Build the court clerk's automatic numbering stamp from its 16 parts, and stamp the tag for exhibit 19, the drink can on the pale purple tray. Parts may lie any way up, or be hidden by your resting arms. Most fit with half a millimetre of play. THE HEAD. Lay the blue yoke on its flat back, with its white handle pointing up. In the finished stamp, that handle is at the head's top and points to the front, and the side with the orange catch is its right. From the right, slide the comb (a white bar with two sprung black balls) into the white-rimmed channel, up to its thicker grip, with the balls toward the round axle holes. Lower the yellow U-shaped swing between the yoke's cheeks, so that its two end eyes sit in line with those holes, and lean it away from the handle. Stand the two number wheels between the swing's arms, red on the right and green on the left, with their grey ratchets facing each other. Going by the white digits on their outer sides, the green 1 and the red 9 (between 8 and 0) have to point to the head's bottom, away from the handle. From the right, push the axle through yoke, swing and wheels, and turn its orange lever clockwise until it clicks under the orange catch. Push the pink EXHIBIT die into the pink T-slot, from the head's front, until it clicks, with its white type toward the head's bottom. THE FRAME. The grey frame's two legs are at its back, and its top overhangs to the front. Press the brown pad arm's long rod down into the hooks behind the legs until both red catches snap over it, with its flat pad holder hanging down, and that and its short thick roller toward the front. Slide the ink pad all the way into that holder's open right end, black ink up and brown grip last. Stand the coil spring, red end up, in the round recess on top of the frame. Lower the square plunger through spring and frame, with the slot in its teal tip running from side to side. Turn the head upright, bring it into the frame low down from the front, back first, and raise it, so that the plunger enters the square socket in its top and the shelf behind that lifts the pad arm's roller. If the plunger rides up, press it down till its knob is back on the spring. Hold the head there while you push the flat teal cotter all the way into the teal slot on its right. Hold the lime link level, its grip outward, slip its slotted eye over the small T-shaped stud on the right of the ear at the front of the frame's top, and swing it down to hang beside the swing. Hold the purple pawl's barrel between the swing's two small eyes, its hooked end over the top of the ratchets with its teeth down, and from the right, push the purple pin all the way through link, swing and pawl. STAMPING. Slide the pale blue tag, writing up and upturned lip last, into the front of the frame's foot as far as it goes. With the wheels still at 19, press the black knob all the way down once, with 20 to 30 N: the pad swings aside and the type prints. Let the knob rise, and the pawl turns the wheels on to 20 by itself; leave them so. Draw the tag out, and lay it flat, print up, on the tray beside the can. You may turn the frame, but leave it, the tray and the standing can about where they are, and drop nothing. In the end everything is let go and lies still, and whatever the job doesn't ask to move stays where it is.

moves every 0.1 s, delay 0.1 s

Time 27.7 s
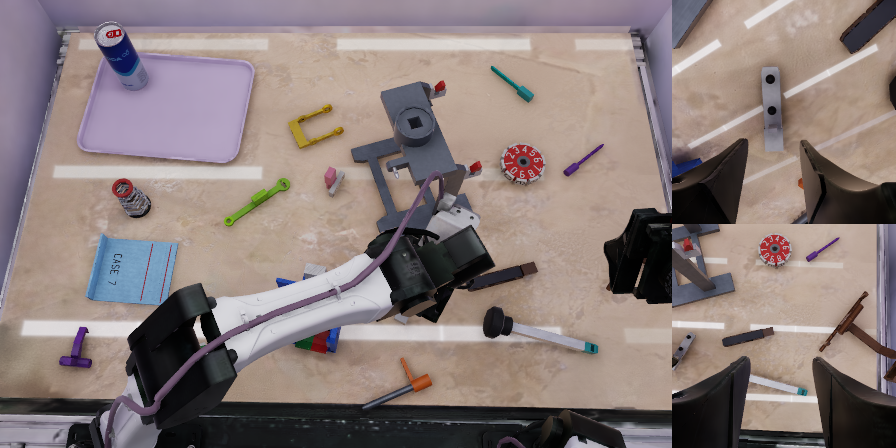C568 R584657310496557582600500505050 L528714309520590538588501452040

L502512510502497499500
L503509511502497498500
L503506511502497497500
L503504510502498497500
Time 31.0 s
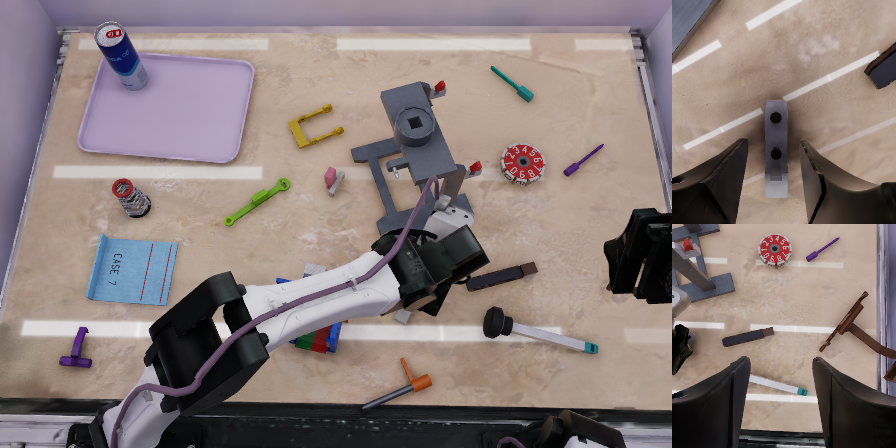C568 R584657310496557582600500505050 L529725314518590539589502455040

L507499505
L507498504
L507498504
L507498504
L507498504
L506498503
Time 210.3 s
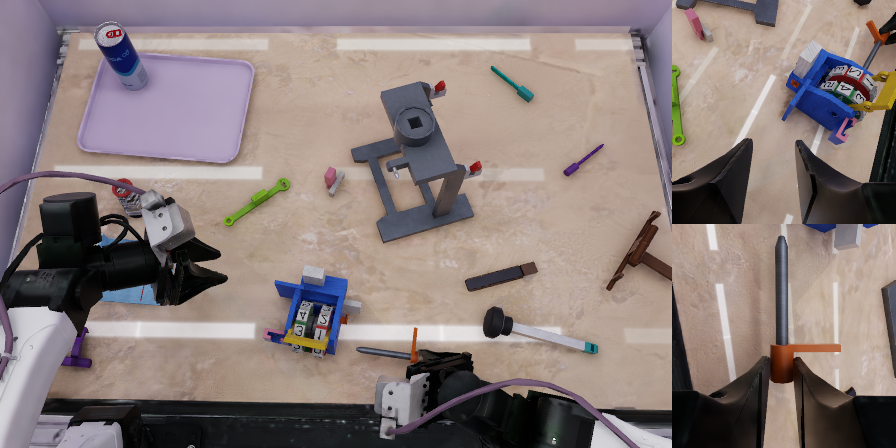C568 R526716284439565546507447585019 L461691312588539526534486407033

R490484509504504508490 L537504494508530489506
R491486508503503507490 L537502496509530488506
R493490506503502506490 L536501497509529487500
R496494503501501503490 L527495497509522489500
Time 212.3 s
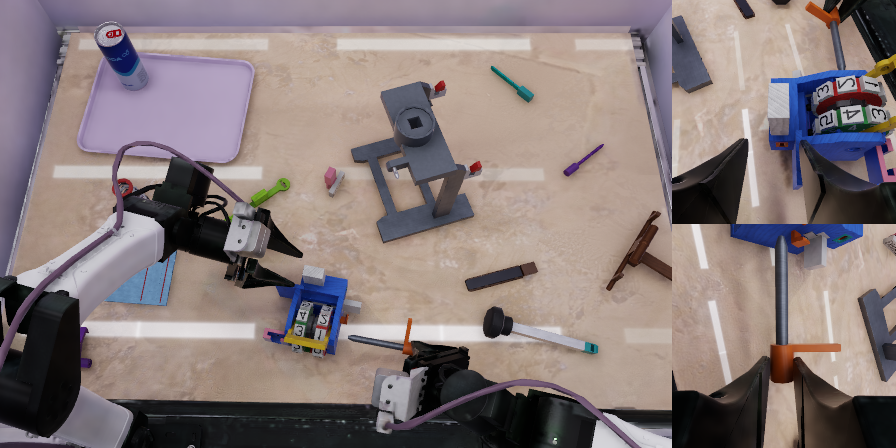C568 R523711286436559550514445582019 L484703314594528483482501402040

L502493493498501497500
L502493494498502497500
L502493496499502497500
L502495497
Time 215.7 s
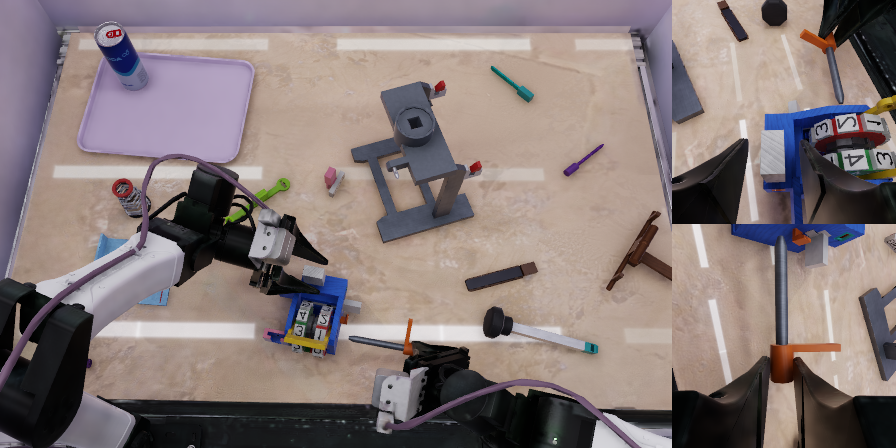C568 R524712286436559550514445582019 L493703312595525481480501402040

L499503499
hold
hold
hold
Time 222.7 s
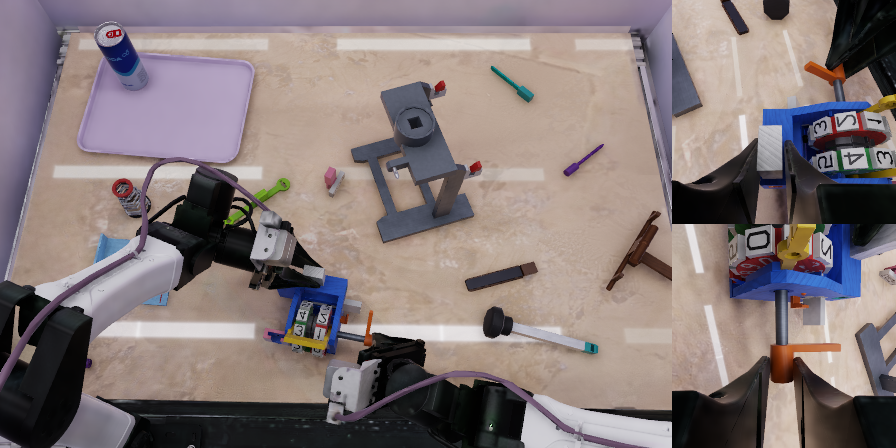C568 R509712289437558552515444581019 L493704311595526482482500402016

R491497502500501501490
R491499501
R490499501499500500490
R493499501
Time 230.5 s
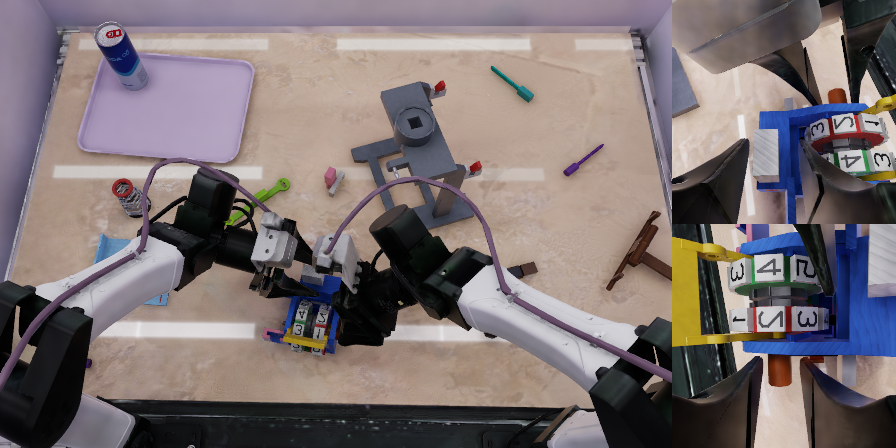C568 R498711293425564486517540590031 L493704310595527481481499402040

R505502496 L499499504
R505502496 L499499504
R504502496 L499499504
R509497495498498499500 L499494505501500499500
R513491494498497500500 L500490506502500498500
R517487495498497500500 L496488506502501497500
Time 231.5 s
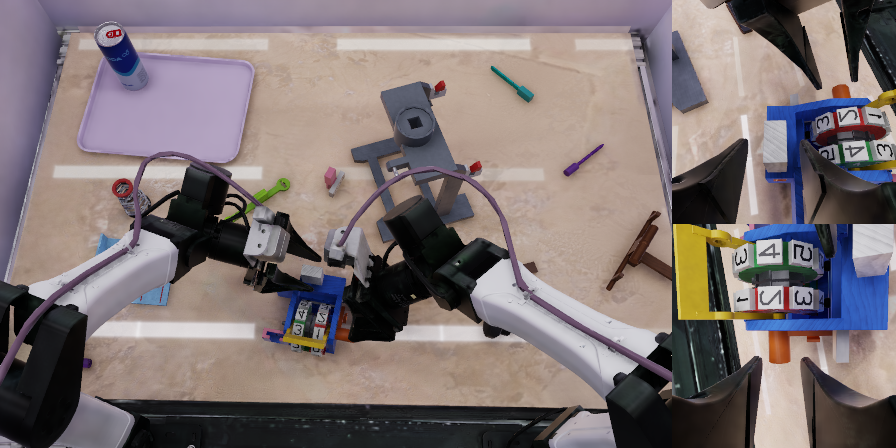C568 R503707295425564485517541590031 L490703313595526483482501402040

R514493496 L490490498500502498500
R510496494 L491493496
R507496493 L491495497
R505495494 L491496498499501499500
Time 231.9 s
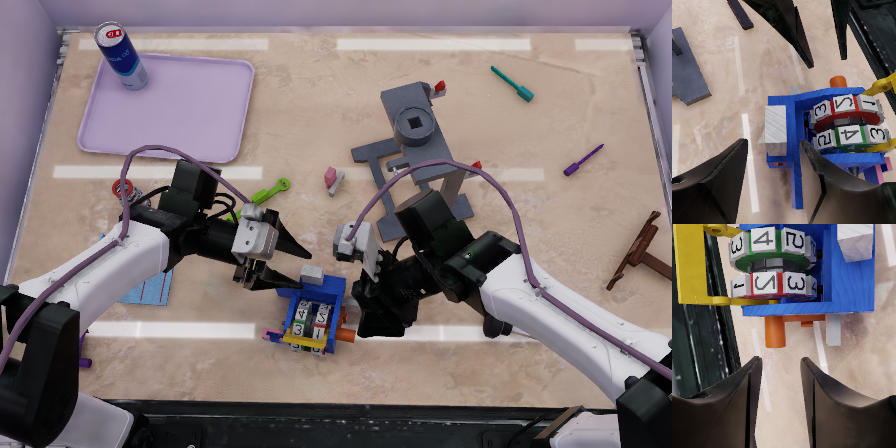C568 R506707295426565485518541590031 L486702313595527483482501402040

R504495495 L491497498
R504495495 L491498499498501499500
R503495496 L493499498
R502497497 L496499498497501499500
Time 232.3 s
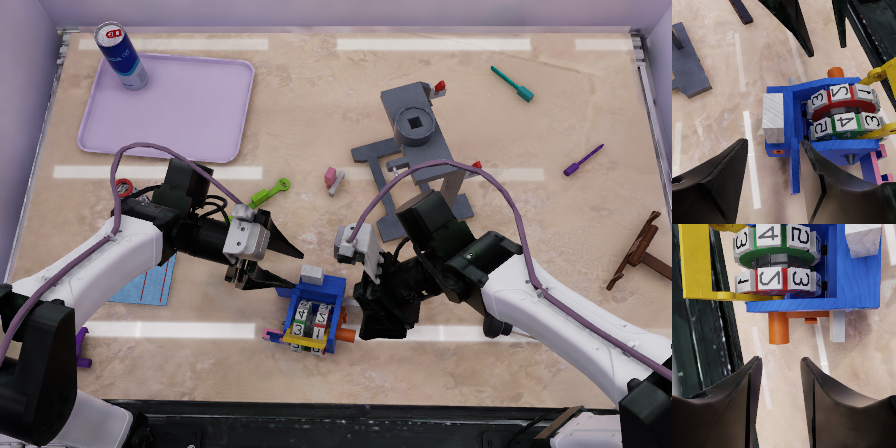C568 R506706294426565484517541590031 L484702314595528483482502402040

R501499498 L499498497497501498500
L500497498497501498500
L500497500
L500497500
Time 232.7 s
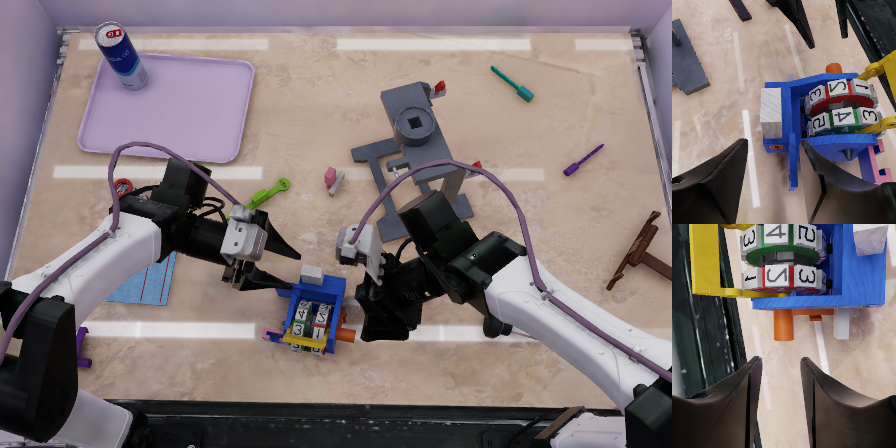C568 R507705294426565484516541590031 L483702313594528482481502402040

L501497500
L501497499
L501498499
hold
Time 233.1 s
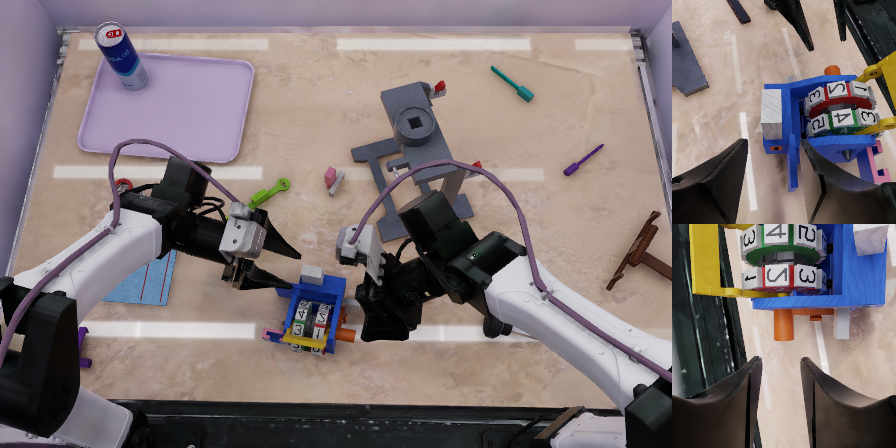C568 R507705294426565484516541590031 L483702313595526482481500402040

hold
hold
hold
R508500501500505498500 L485499503499500504500
R515500501501508496500 L470498506498500508500
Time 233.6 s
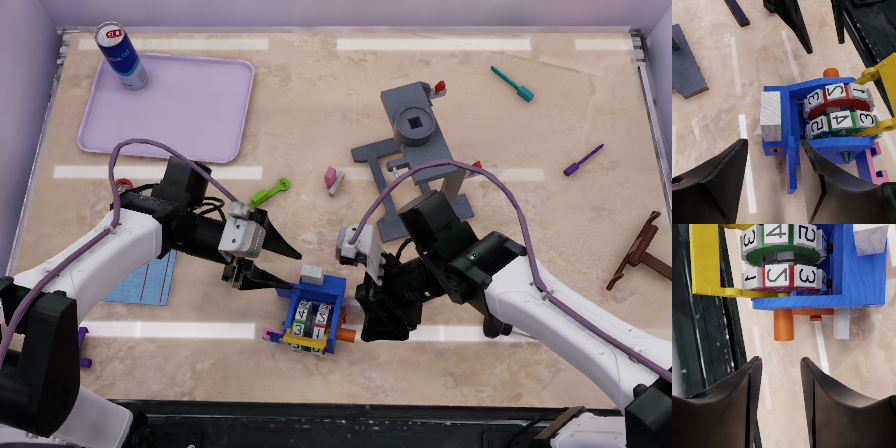C568 R507705294426565484516541590031 L483701313595526481481500402040

R521500501500511495500 L459498507497501511500
R529503499499514492500 L469504502493503518500
R535507497497517489500 L484509495488505524500
R541503499499521488500 L498511499490505527500
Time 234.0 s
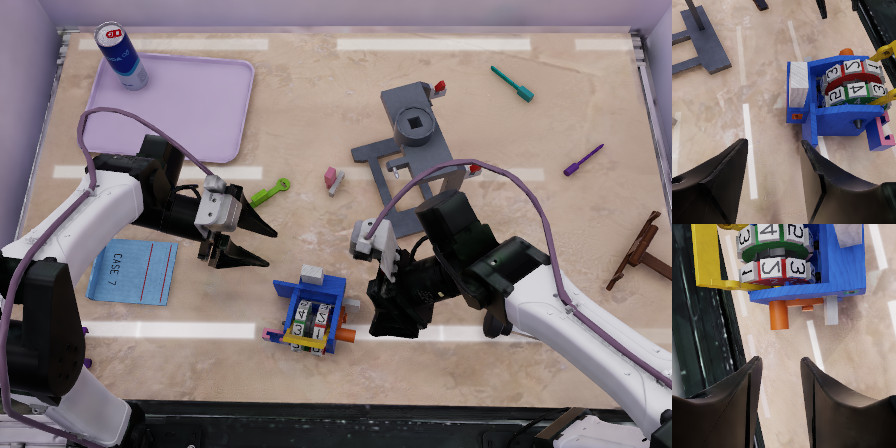C568 R512701295425565493525538589031 L474698321593533483484496401040

R545496501501523489500 L503512507493502528500
R539495502501520491500 L501515508495499524500
R534494504501518492500 L500516511494494526500
R530497504500516492500 L500516514494491528500
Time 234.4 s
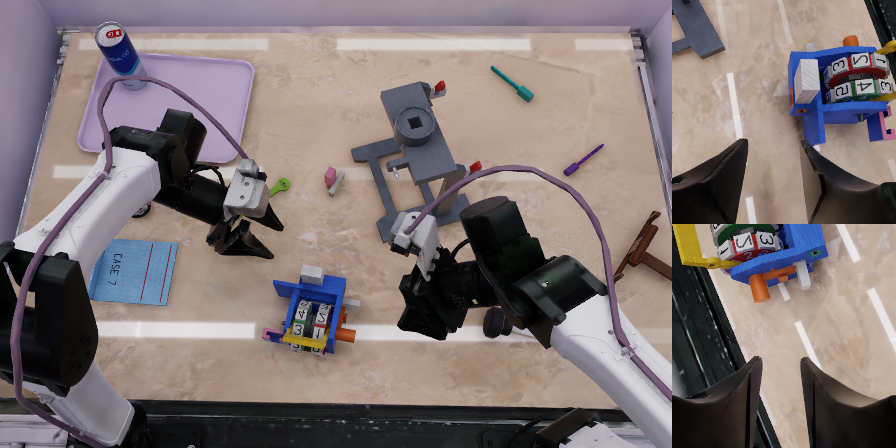C568 R522695297427567511542531585031 L477699324585549479482490402040

R529496505500516493500 L503514519495487529500
R529490508502516494500 L505513522497484529500
R534485509504519494500 L503514521498481527500
R539482510505521494500 L501514522499479526500
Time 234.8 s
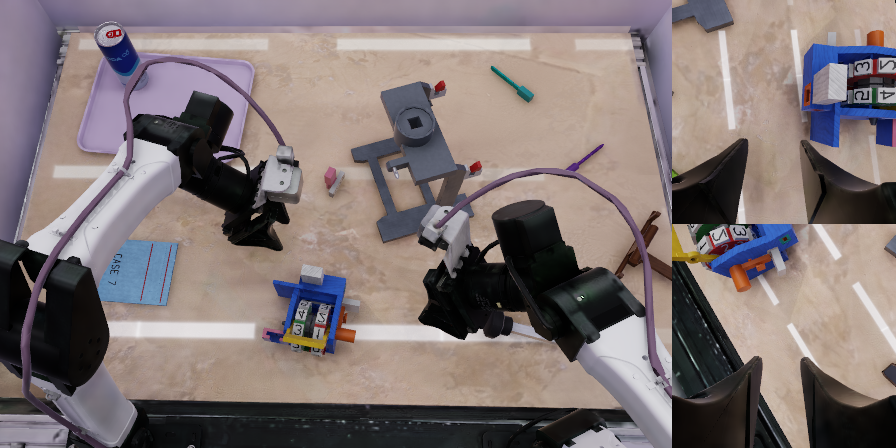C568 R530691299431569522554527580031 L480700328573566484493483402040

R536484509504519494500 L500512521501481521500
R537483508504520494500 L500508522503480519500
R539484507503521493500 L501504524505478517500
R535488506501519494500 L501502522506480514500
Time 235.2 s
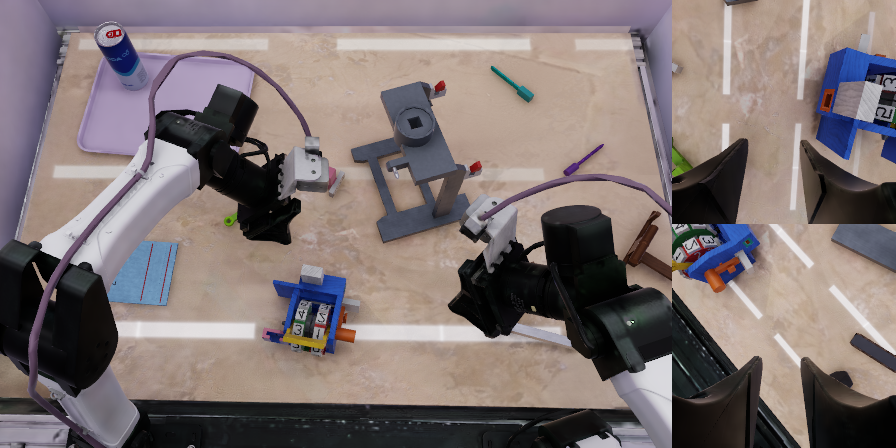C568 R540684301439568539568520571031 L482702331563577493511482402040

R538485507503520494500 L501504520506479513500
R539484507503520494500 L500507518506477513500
R536487507503518494500 L499508516506479512500
R538484507504518494500 L500507516508477511500
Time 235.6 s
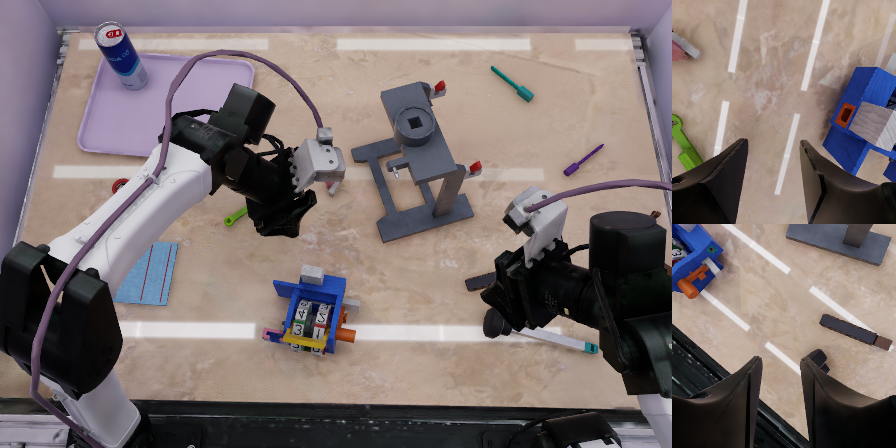C568 R551678303449567554580515558031 L484704335556583504528486405040

R539483508504519494500 L500506518509476509500
R536485507503517494500 L499505517509477508500
R537482509505518494500 L500501519510476506500
R538481509505518494500 L501498521512475504500
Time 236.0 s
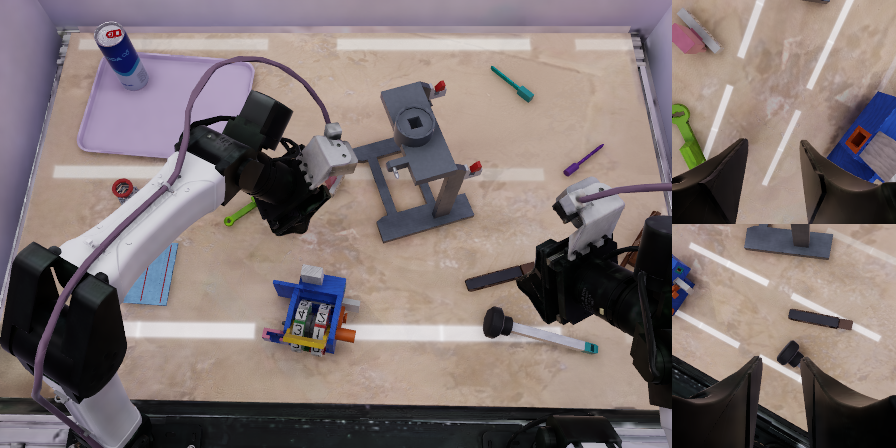C568 R561672305461565565589510544031 L485706338549586515544491410040

R536483509505518494500 L500498519511477504500
R538481510505519495500 L501496519512476502500
R540482510504520496500 L503493521514474500500
R536485509503518497500 L501493519513477500500
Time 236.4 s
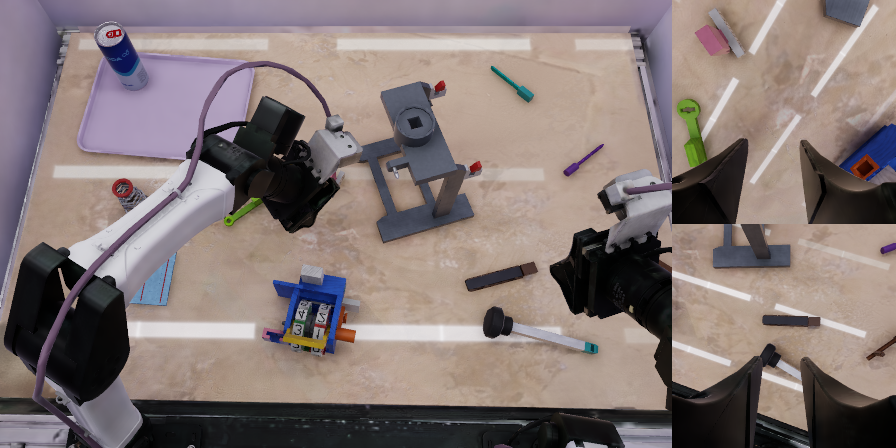C568 R571665307475562575596506528031 L487708341543586527559496419040

R536481509504518496500 L502491520514476498500
R533481508505516496500 L502487522516476496500
R531480508505515496500 L501488520515477496500
R524488507503511497500 L503487521516475494500
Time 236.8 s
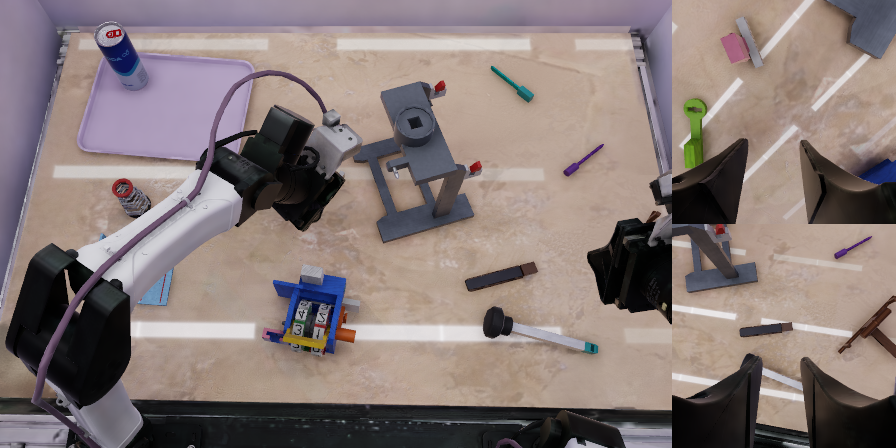C568 R580658308489557581599502513031 L488710344538584538572499430040

R514494506501507498500 L505485524517472492500
R509499506500504498500 L506485525518472490500
R508500506500504499500 L507484526518473488500
R508500506500504498500 L504482523516479490500
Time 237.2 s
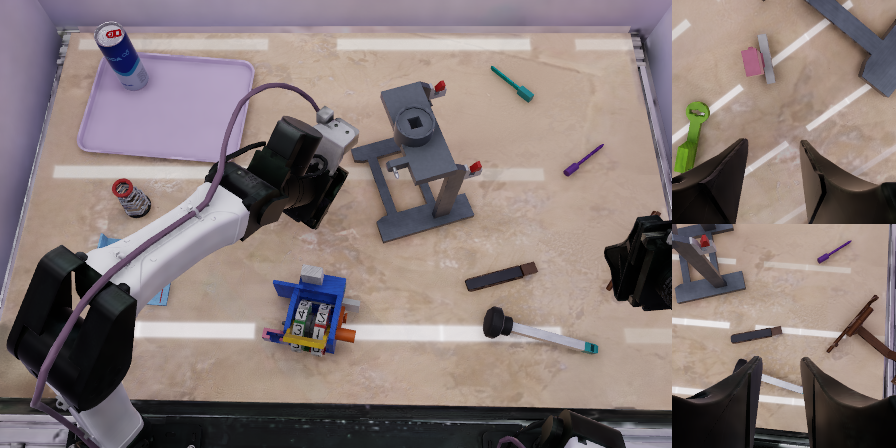C568 R582657308491556582599501510031 L490711347534579551583500445040

R508500506500504498500 L503483522514484493500
R508500506500503499500 L501485521511489496500
R506499505 L501489519510491497500
R503498504 L500492518508493498500
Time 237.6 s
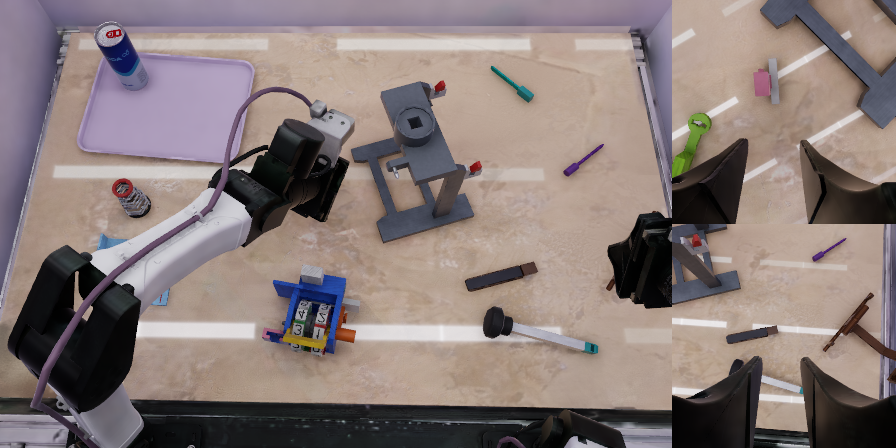C568 R583658309493557582600500508031 L492710350534575557587498451040

R501497502 L501495520508493499500
R500497500 L501497521507493499500
R499498500 L501495521507493499500
L501490520508493499500
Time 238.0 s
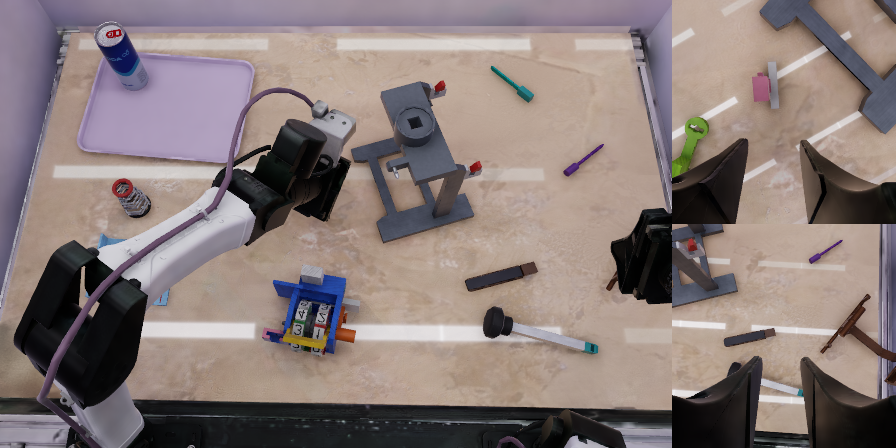C568 R584657310494556582600500507031 L492713351534576556587498451040

L500487518509493499500
L500486517509493499500
L499487516508493499500
L499488516508494499500
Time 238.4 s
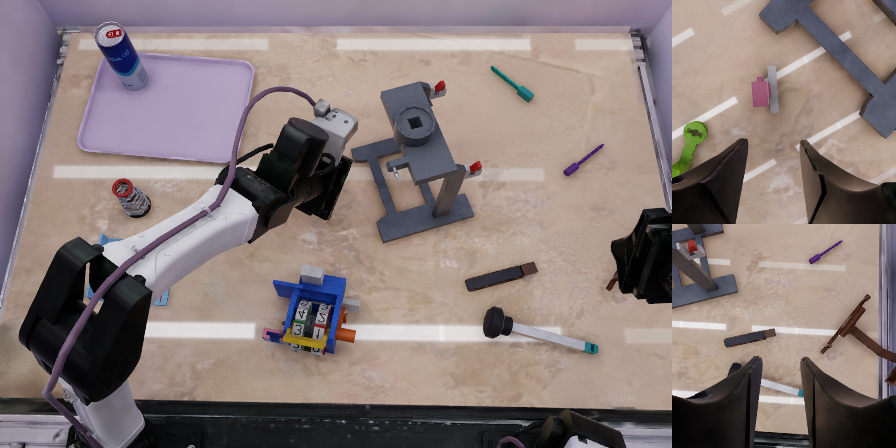C568 R584657310494556582600500507031 L493712352533575557588498452040

L499488515508494499500
L499491511506495499500
L499494507504497500500
L499497503
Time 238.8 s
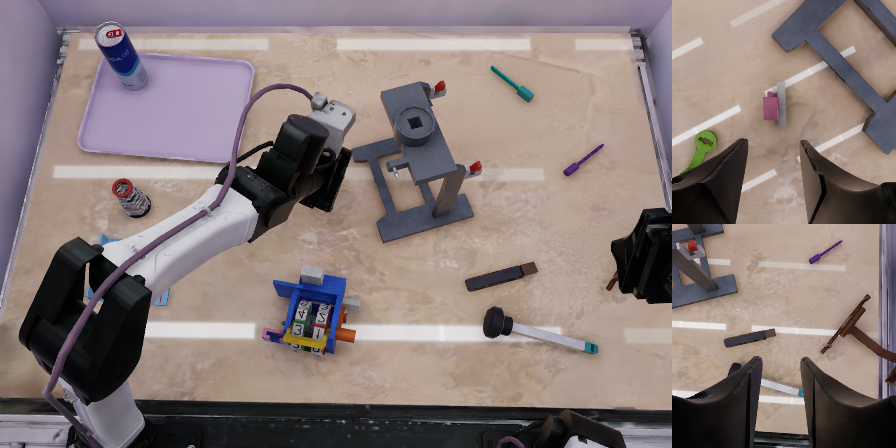C568 R584657310494556582600500507031 L493710355531571563590499456040

hold
hold
hold
hold
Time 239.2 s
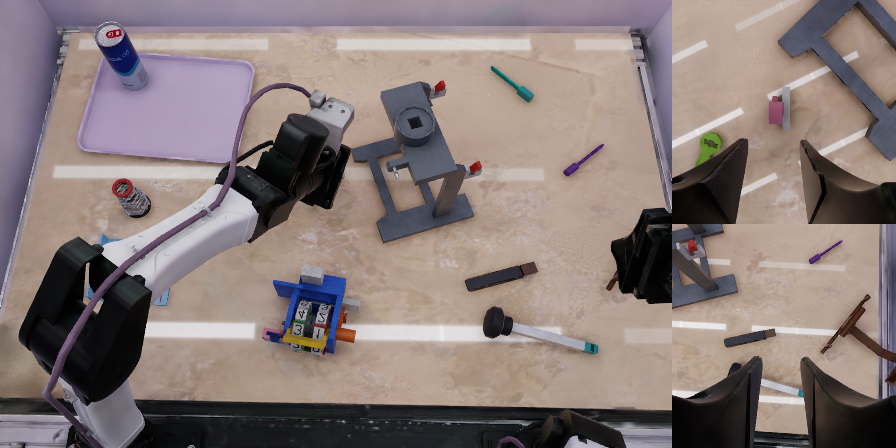C568 R584657310494556582600500507031 L492709356531570564590500457040

L502502503
L504504507501501499500
L505507509
L506513509
L504512506
L504511506
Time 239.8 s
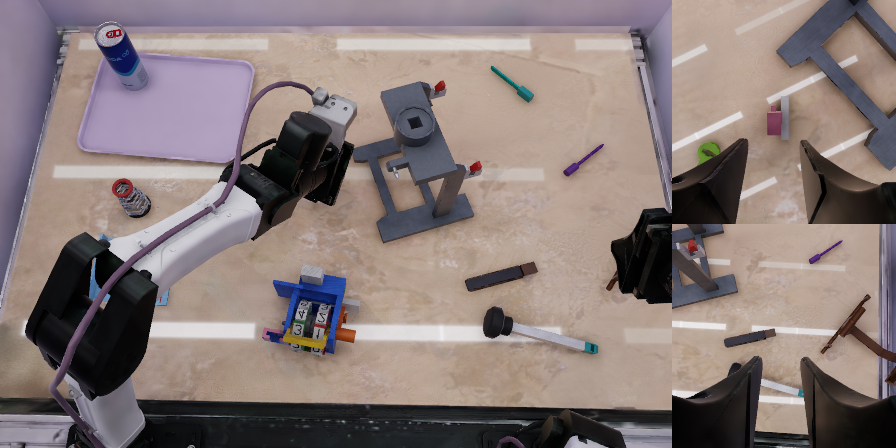C568 R584657310494556582600500507031 L494711358531570565590500457040

L503508506
L504507507
L503510506
L502512505499501501500
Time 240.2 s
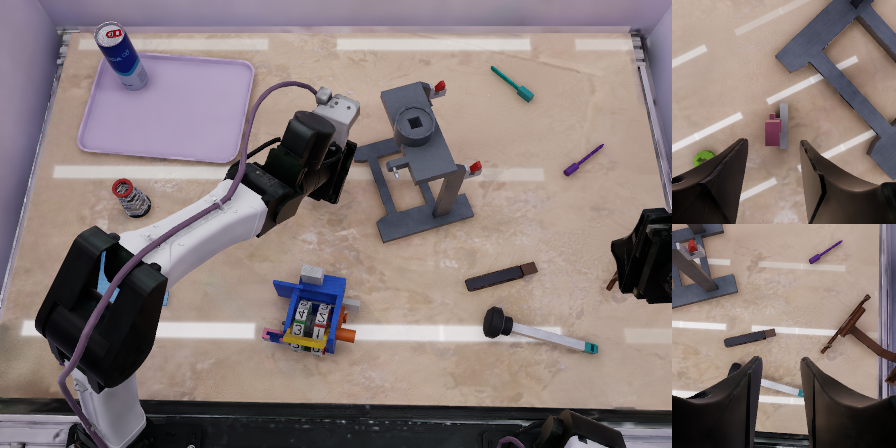C568 R584657310494556582600500507031 L495712360531569565590500457040

L502513504
L501510503
L500507502
L500504502
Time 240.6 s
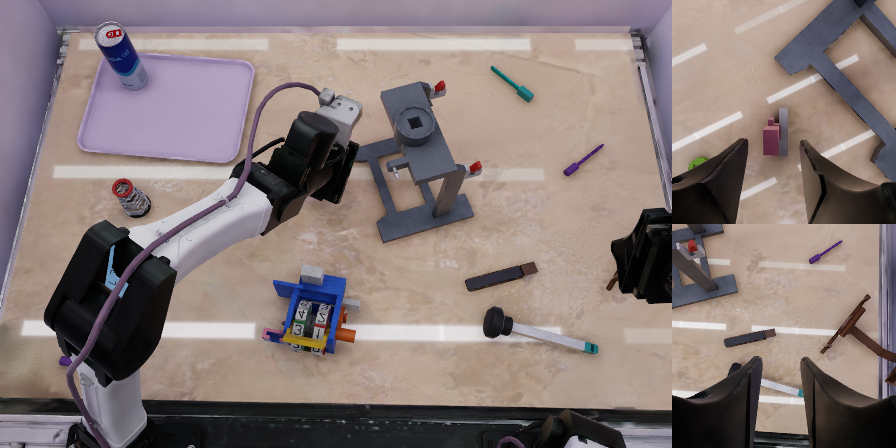C568 R584657310494556582600500507031 L495715360531570565590500457040

L500503502
L500504501
L499504501
L499504500
L500502500
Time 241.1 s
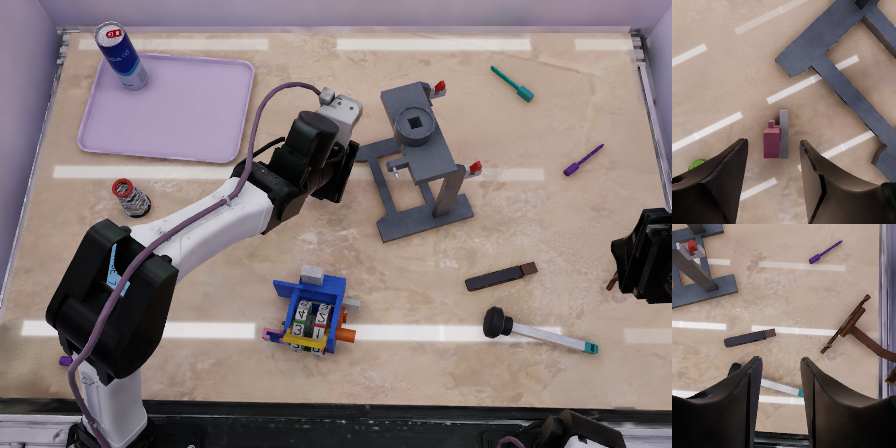C568 R584657310494556582600500507031 L495715361531570565590500457040

L500501499
hold
L501500499499501500460
L501500499499501500460
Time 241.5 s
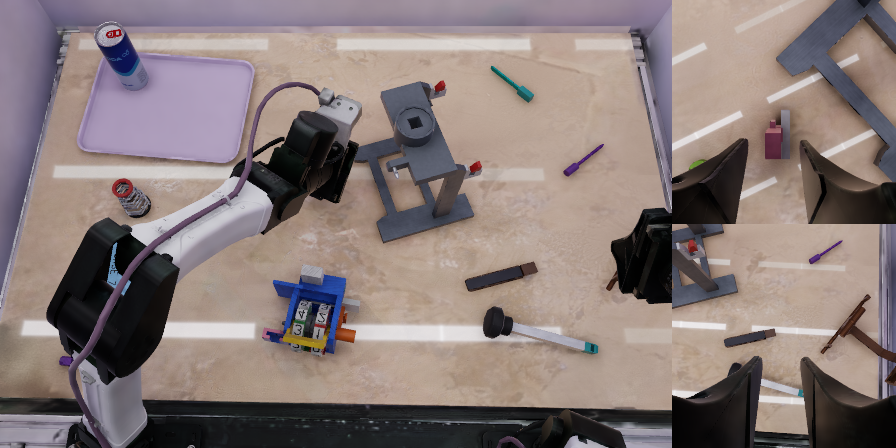C568 R584657310494556582600500507031 L495715361531570564590500457026

L500500499499500500474
L500501499499500501490
L499501499499500501490
L499501499499500501490
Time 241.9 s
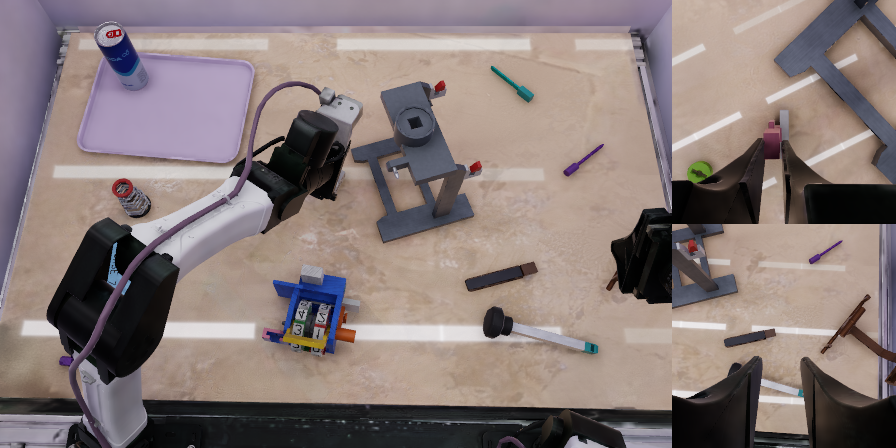C568 R584657310494556582600500507031 L496715361532570564590500456011

L498499497
L497497496
L496494494498500502490
L495491493498500502490
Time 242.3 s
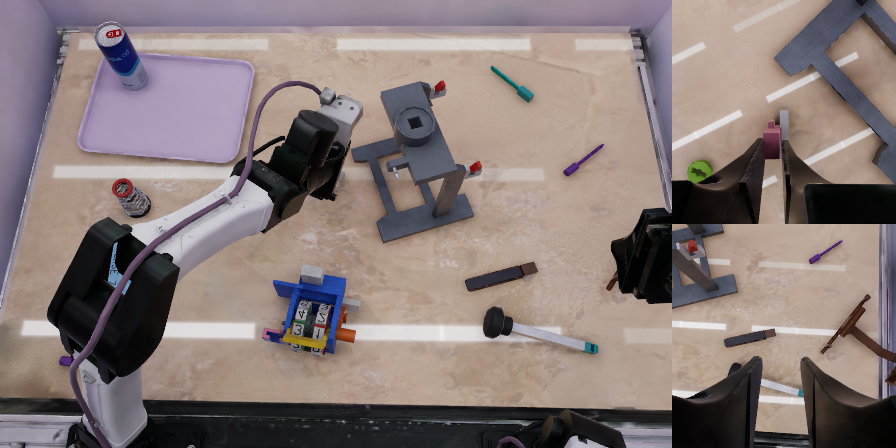C568 R584657310494556582600500507031 L495715361531571564590500456012

L495484493
L496478494
L499470498501500500490
L502462503503500498490
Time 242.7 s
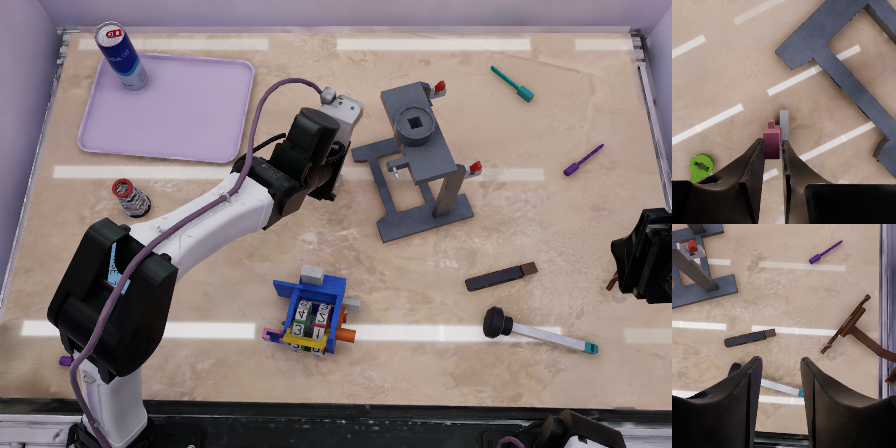C568 R584657310494556582600500507031 L495715360529574561590501456012

L503463504504499497490
L502468502504499497490
L499476499503499498490
L499481498503500498490
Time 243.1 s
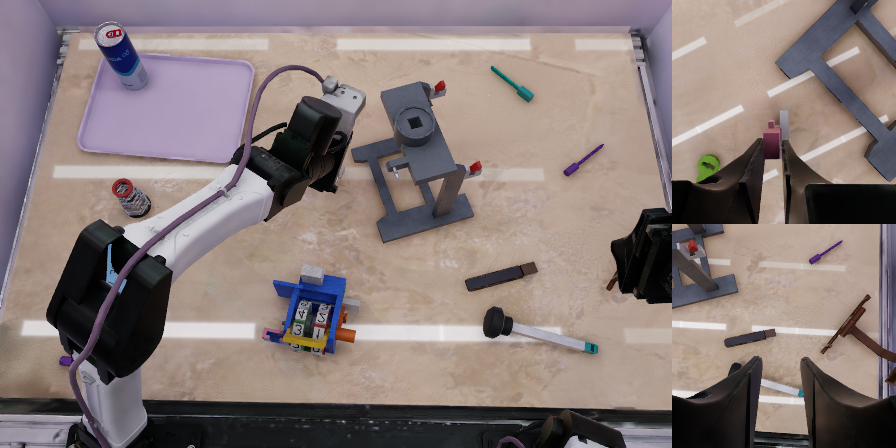C568 R584657310494556582600500507031 L496711361530573562590501456012

L499480499503500498490
L500480499504500498490
L500481499503500498490
L500487500503499498490
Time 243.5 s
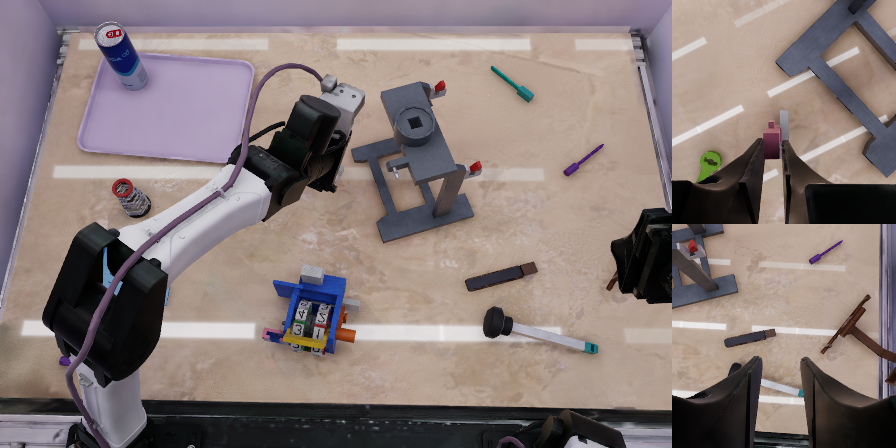C568 R584657310494556582600500507031 L495707361531571563590500456012

L500497499
L499505499
L499508499
L499508499
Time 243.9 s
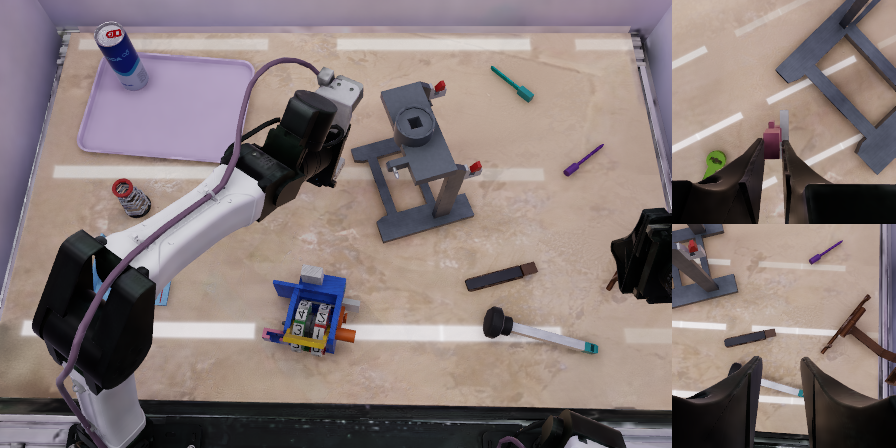C568 R584657310494556582600500507031 L496704361532570564590500456012

L499508499
L499508499
L499507499
L500506499
L500505500
L500504501
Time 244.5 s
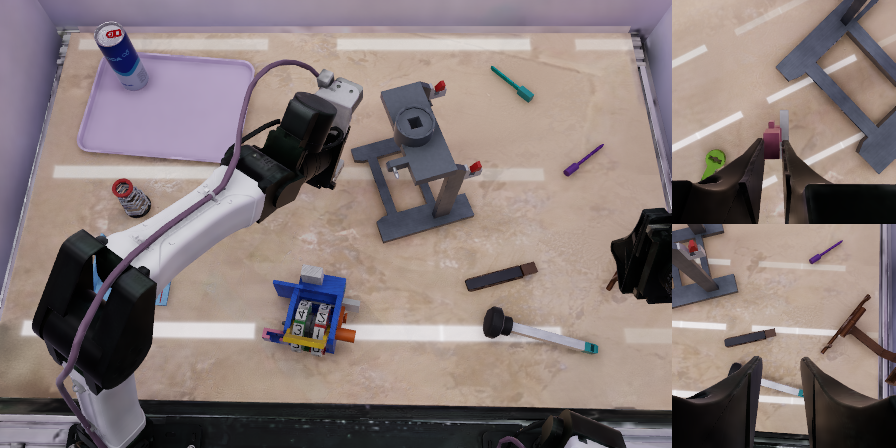C568 R584657310494556582600500507031 L495705361532570564590500456012

L499504500
L500504500
L500504500
L500503500
L500503500
L500503500
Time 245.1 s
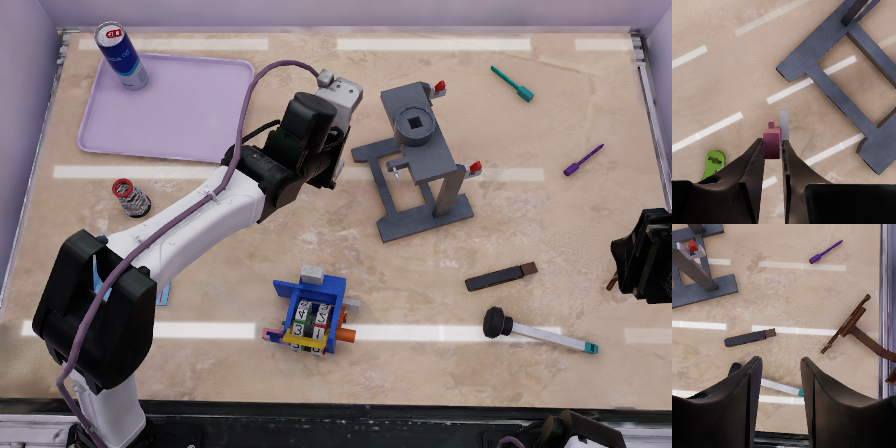C568 R584657310494556582600500507031 L495705361531570564590500456012

L500502500
hold
hold
hold
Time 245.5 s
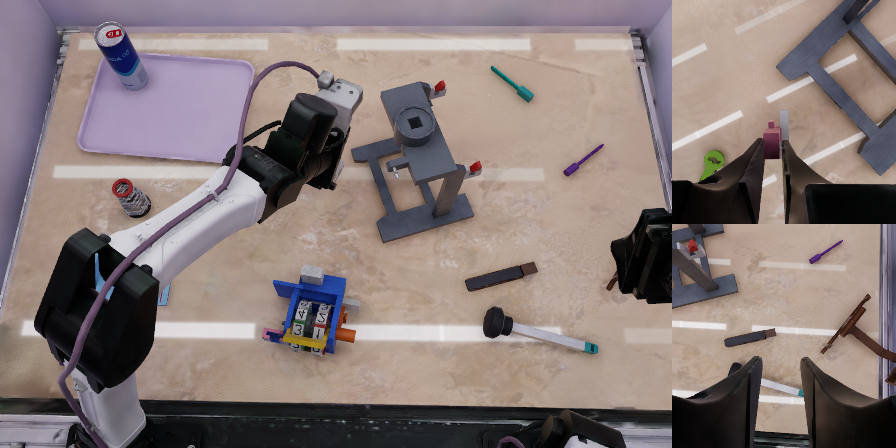C568 R584657310494556582600500507031 L495706361531570564590500457012

hold
L497498500497504503490
L495497500494507505490
L494495500492511507490
L493491501492514508490
L490483499490518510490
L488478498488521512490
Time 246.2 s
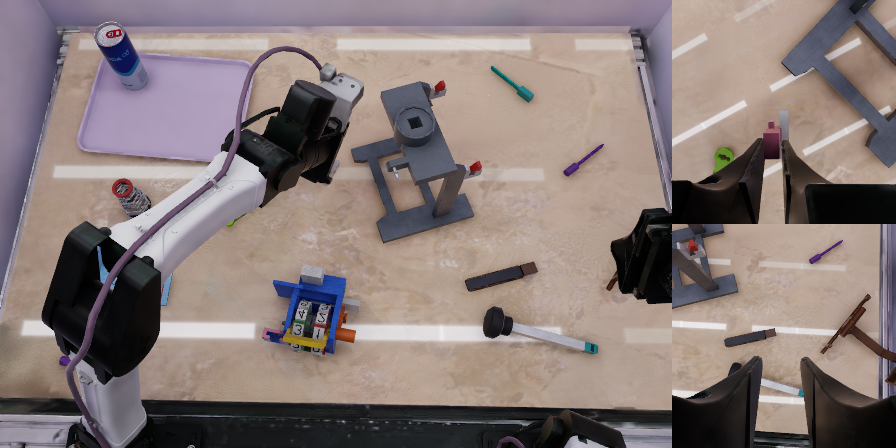C568 R584657310494556582600500507031 L493705363530576557587503451012

L486474494487524513490
L483474487486526513490
L480479468487527511490
L479482454489528508490
